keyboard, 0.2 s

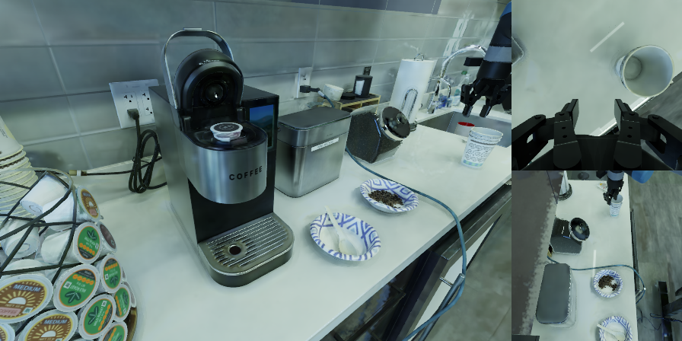R 726 224 803, 3 100 4, 99 -3 -11, 42. Camera 435, 0 49 87, 100 -1 0

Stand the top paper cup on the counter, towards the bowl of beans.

> d50 r9 s5 k1 e1 j1 x1
